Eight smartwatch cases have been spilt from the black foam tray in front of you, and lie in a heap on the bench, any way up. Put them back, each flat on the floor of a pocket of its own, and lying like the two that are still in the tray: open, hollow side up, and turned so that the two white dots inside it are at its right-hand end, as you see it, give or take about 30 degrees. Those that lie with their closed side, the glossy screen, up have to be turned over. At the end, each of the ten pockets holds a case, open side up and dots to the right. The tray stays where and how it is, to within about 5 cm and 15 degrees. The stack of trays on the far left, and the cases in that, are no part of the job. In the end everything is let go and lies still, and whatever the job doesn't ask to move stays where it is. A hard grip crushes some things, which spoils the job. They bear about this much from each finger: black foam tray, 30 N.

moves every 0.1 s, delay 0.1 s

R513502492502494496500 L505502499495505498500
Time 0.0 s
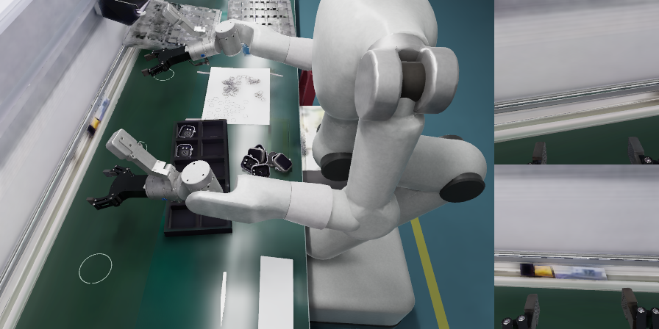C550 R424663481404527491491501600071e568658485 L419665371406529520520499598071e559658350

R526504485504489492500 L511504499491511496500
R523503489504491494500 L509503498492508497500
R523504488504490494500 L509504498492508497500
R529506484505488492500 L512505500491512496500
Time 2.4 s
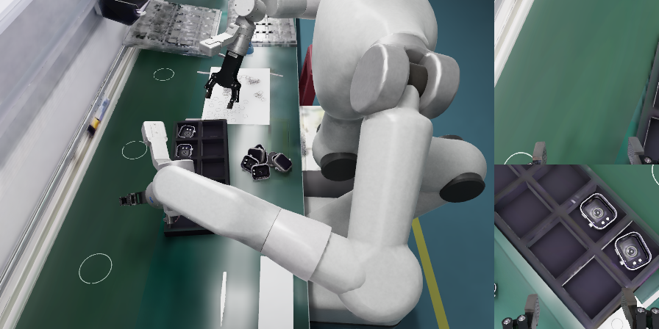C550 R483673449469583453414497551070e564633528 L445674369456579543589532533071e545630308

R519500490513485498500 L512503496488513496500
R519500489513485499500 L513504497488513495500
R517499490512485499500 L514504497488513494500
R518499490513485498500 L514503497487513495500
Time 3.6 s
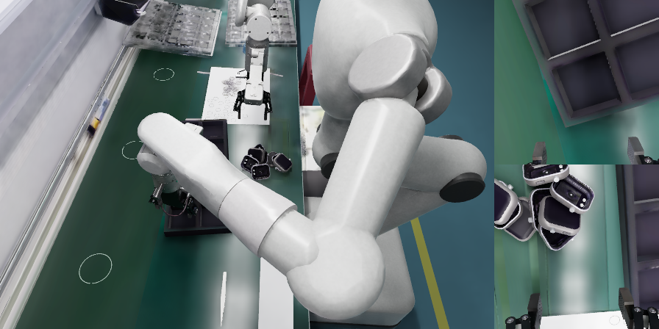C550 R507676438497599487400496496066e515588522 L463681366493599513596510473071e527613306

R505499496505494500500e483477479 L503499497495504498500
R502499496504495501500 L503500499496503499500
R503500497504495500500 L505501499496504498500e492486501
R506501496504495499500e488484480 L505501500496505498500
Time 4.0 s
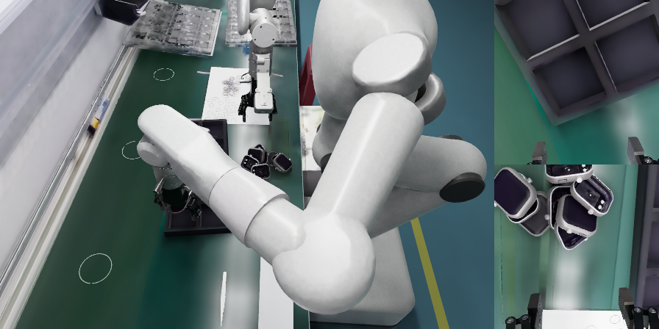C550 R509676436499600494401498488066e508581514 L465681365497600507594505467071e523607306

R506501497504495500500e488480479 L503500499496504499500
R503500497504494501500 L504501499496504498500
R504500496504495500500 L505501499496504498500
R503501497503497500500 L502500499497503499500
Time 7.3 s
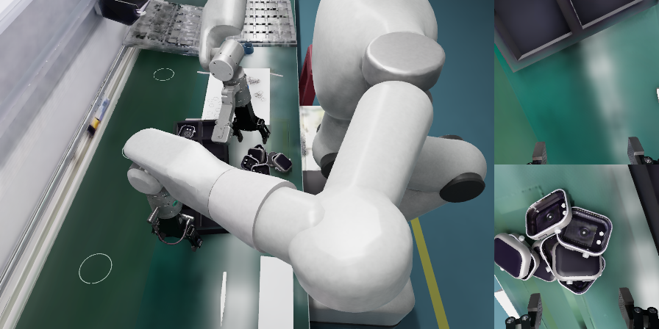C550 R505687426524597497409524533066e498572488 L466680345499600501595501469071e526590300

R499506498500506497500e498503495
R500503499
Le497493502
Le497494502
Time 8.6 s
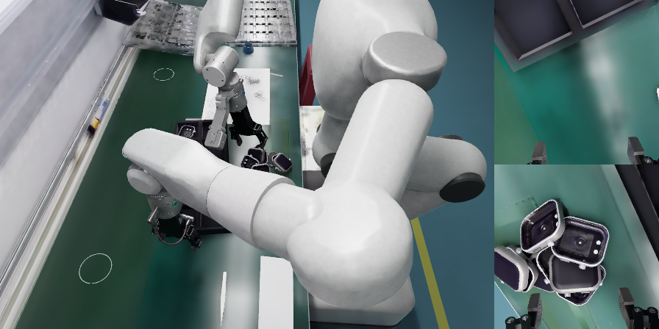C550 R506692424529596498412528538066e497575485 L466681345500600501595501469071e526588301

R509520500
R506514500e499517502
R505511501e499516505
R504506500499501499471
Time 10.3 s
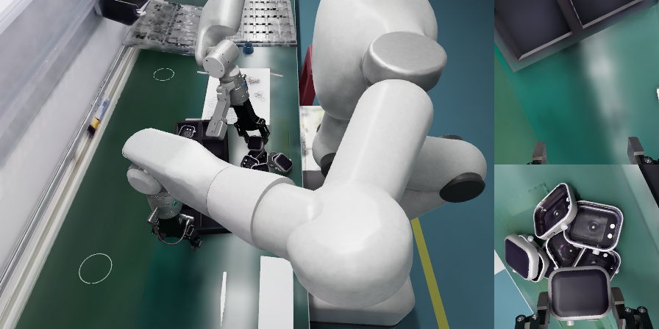C550 R508689430534593483417538541052e501577500 L466681345500600501595501469071e526588301

R498497510497504499490
R498497510496503498490
R497497511496503499490
R497497509497503499490
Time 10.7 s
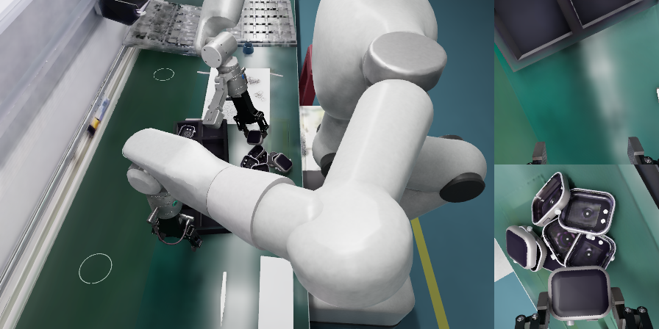C550 R507688433535591477419541543052e504577507 L466681345500600501595501469071e526588301

R499497508497503499490
R498498508497503499490
R499498509497503499490e511506517
R499498506498502500490e509507514
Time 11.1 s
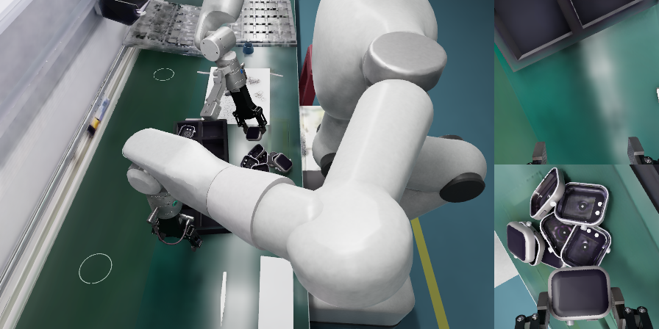C550 R507686436535590472421544543052e507577512 L466681345500600501595501469071e526588301

R501499502
hold
hold
hold
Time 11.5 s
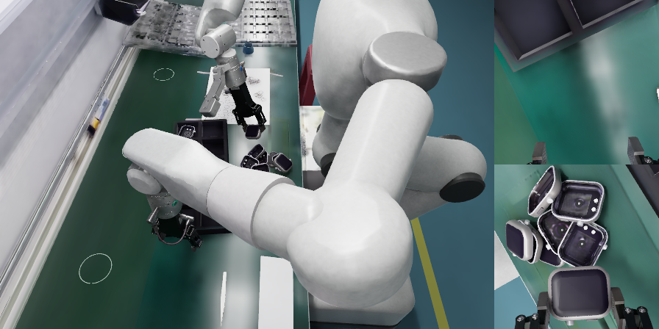C550 R507686437535589471422545544052e509579515 L466681345500600501595501469071e526588300

R497496498493505498490 L505498511507498501488
R494492495487510496490 L509495523514496502488
R491491496485513495490 L513494526517495503492
R491491496485512495490 L513494526518495503500
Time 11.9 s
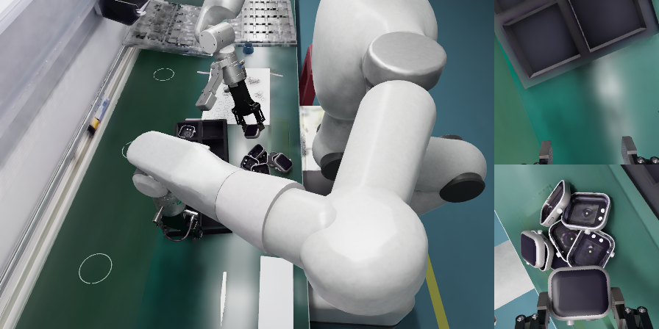C550 R505683434535582454429555544052e513581521 L468679353496598517596509474059e531588298

R491491496484512495490e521518523 L514495525517495503500
R491491496484513496490e522520521 L514495525517495503500
R492492496484514495490 L515495526517496503500
R492492496485513495490 L514495525517496503500
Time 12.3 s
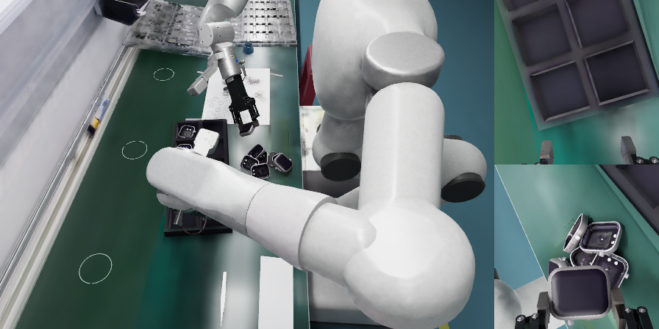C550 R502679432531566431441570540052e520587528 L472676364488590541597520484059e540589294

R491492496485512495490 L514495526517496502500
R492492496485512495490 L514495525517495502500
R492493496485512495490 L515496525517495502500
R492492496484512495490 L516496525518495502500
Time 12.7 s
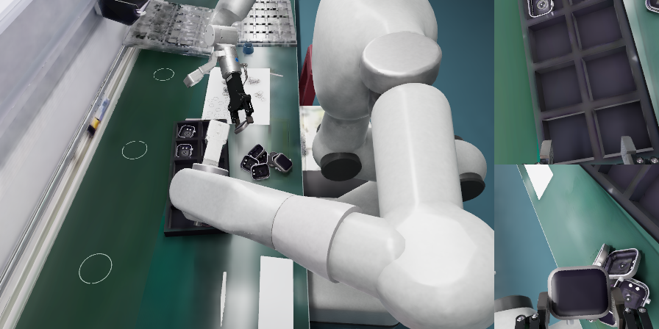C550 R499674429522546414452582532052e526592532 L476673376480576562596527497059e547589293

R492492496485512495490 L516496526517496502500
R493493497485512494490 L516497525517496502500
R493493496485512495490e511520503 L516496526517496502500
R493494496485512495490e511521502 L517497525517495502500
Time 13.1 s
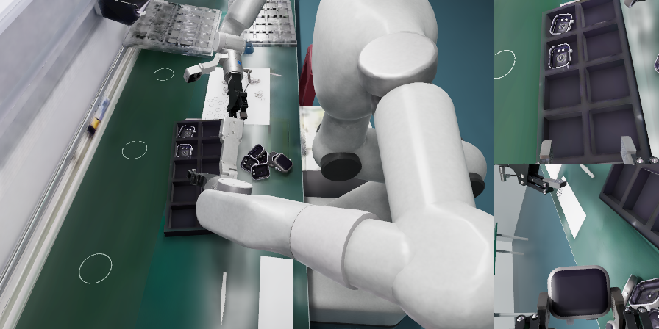C550 R495670427509525403462590520052e529598533 L481669387472557577594532511059e549590292

R494493496484512494490 L517496527517495502500
R494494496485511494490 L517497527517496502500
R494493495485511495490 L517496528518497502500
R494492494484511495490 L516497526517496501500
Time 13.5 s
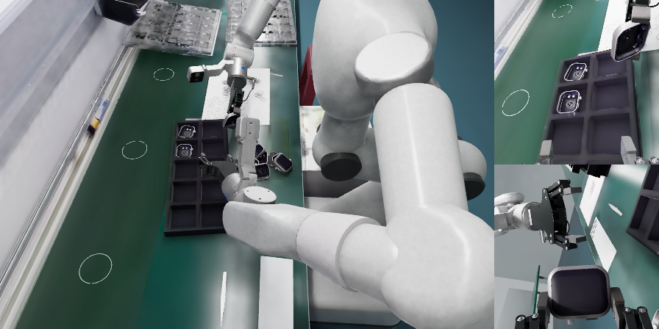C550 R492665425493502400471596504052e532606533 L485666398463533587591533526059e547594293

R495494495486510495490 L515498524515496501500
R496497495489509495490 L514499521513498501500
R497497496491507496490 L512500517511498501500e493520506
R500499497494503498490 L507501509506499500500e499514503
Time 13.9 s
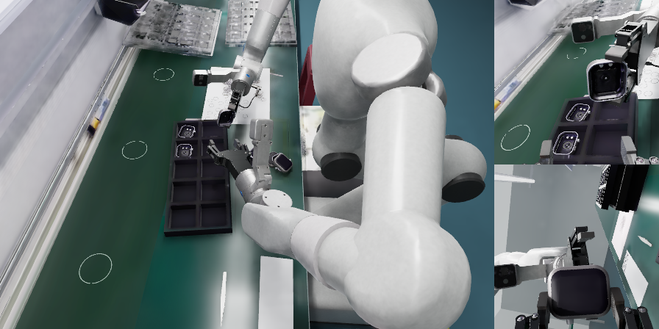C550 R489662424479485403477597490052e533611532 L489664406458514590588530537059e542600295

L506501507505499500500
L504499508505499501500
Re505503501 L506500509505499500500
Re505503501 L505499508504499500500
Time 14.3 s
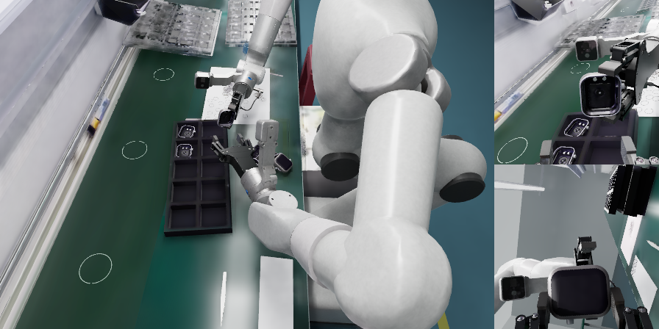C550 R490662423479483404477597488052e533613531 L490664409457508590587528540059e540605297

L505499507504499501500
L505499507505499501500
L505500507505499500500
L503501505
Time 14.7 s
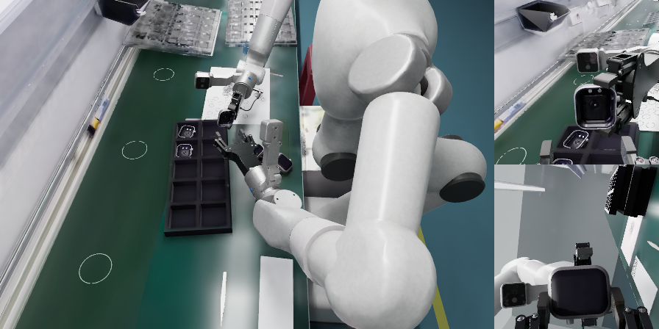C550 R490662423479483404477597488052e534614531 L492663412455501589586526544059e539608298

L502501502
hold
hold
hold
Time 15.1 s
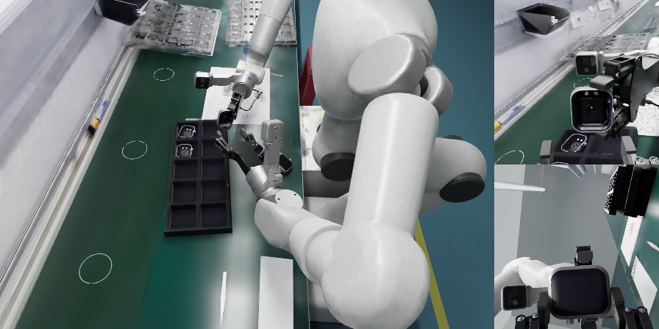C550 R489662423479483404477597488052e534614531 L492663412455500589586525544059e537610299

L499500510500503501500
L497500518500505501500
L494499519500505501500
L495499512500504501500
L496499510
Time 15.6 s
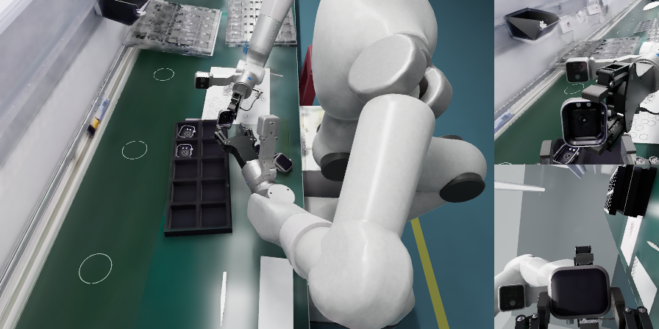C550 R489662423479483404477597488052e534614531 L492663418460500592589526539059e535612301

L496499509
L496499509
L495500507
L496500505
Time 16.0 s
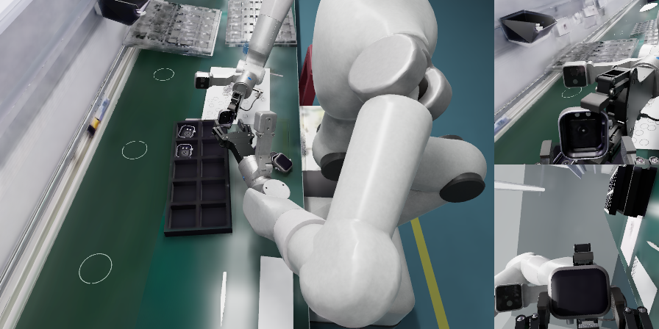C550 R489662423479483404477597488052e534614531 L490663422461500592589526537059e532613303

L496500505
L496500506
L497500506
L498500503500500500470
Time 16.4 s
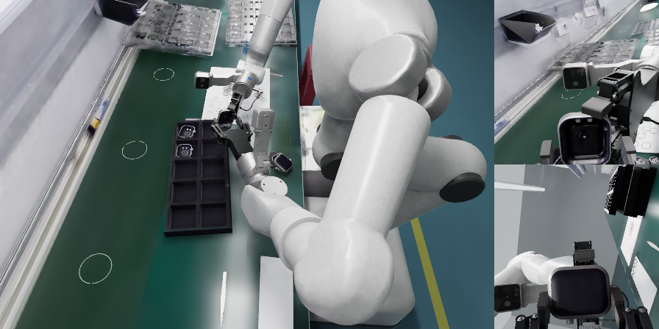C550 R489662423479483404477597488052e534614531 L489663424461500592589526537059e531614304

L498500501500500500470
L498499500500500500479
L500499501500501500487
L500499501500500500487
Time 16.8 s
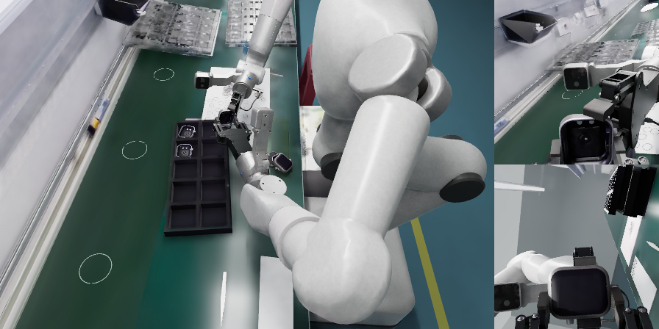C550 R489662423479483404477597488052e534614531 L489663424461500592589526537043e531614304

L500499500500500500487
hold
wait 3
R500500500500500500514
R500500500500500500513
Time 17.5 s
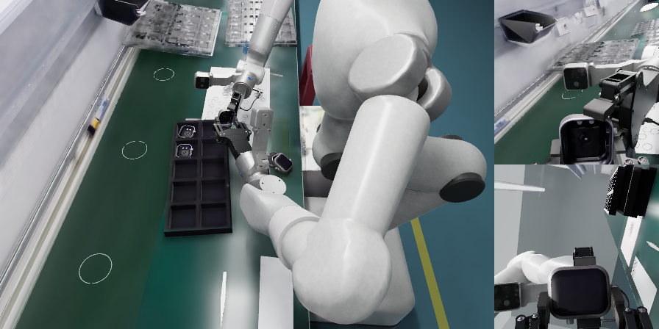C550 R489662423479483404477597488054e534614531 L489663424461500592589526537043e531614304

R500500500500500500510
hold
hold
hold
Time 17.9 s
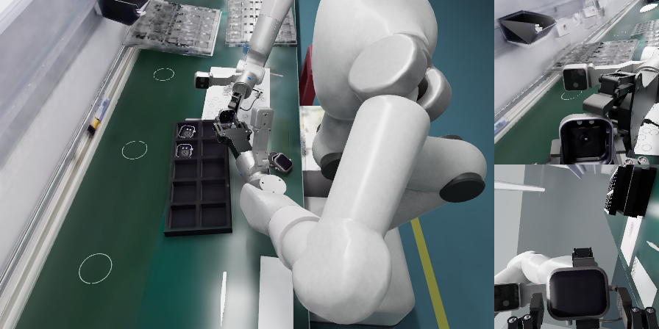C550 R489662423479483404477597488064e534613532 L489663425461500592589526537043e532613303

hold
R505504513504498503500 L499504486495500499490
R510508525507495505500 L499507473490500497490
R507509518511492507500 L493509471486500495490
R504509502513490509500 L489509477484500494490
R503505494513489510500 L486508479483500495490
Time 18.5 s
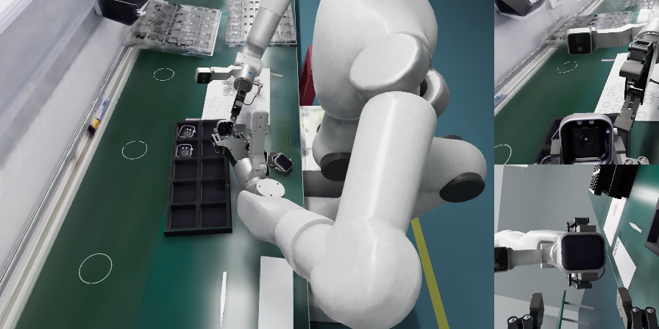C550 R493667428491496400468595499064e535609534 L487667414463520591591525532043e536605299

R504504493513489510500 L486508479483501495490
R504504492513488510500 L485507480483501495490
R505504492513488510500e494492499 L484507480483500495490
R505504492513488510500e494493498 L485507480483500495490
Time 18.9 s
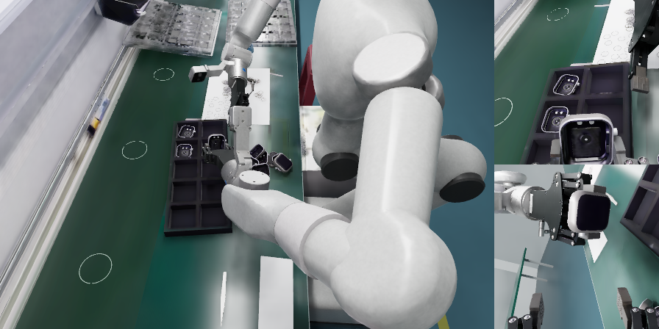C550 R496670426508516402455588511064e531604533 L482672406467546583594524525043e538598296

R504503492512489510500 L485507480483500495490
R504504492512489510500 L485507480484501495490
R505504491512488510500 L485507481484501494490
R505505491513488510500 L484508480483500494490
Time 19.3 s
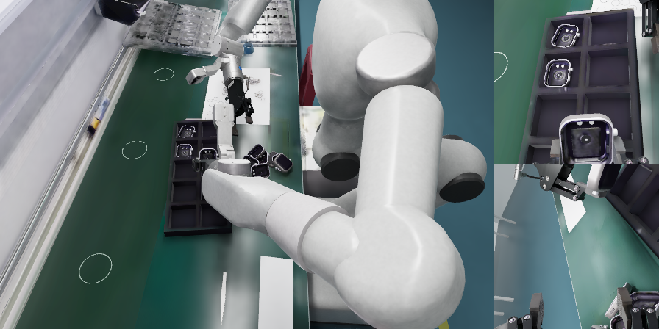C550 R499674423519535408441579518064e528601532 L477677397473567569596519519043e537595296

R505504491513488510500 L484507481483500495490
R506504492513488510500 L484508480483501495490
R506504492513488510500 L484508481483501495490e481503509
R506504491513487510500 L484508480483501495490e479503511
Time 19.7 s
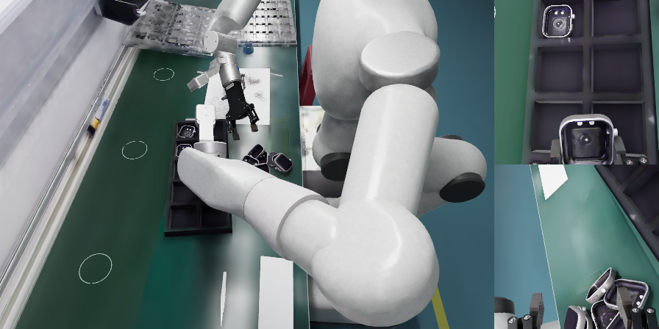C550 R501677421527555421427565521064e522597528 L471680388480585549598515513043e530594299

R506505491513487510500 L486509481483500494490
R506505491513488510500e483494485 L485510481483500494490
R507505492513488510500e483495484 L486511482483501494490
R507504490512487510500 L487514482482501494490
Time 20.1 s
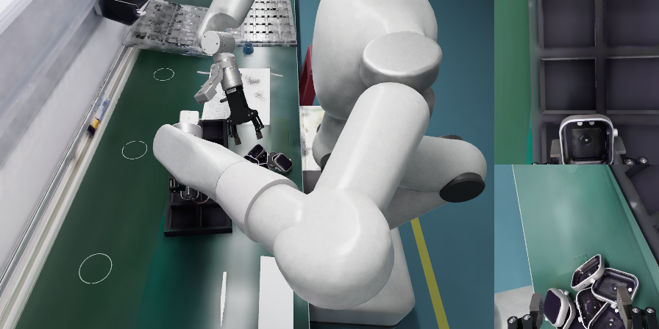C550 R503680419530573439416550520064e515594522 L466685379490596528599508510043e520593305

R506505491513487510500 L487515483482501494490
R506505491513488510500 L489517484483501494490
R507505491513487510500 L489519485483500494490
R507505490513487509500 L494513491489500497490
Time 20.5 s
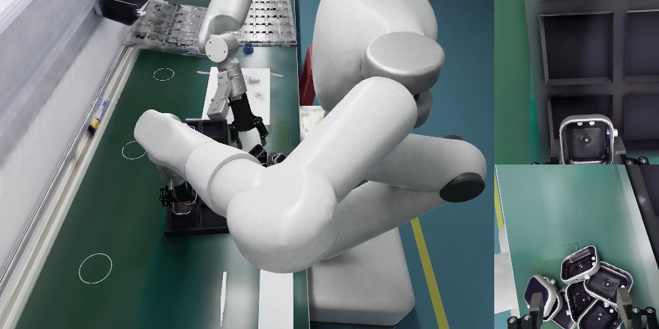C550 R506683416527587459407535513064e507591512 L462692372499600503600500509043e510592313

R506505490513487509500 L497504498496501500490
R506505490513487510500
R506505490513488510500
R507505490513488510500e483483452
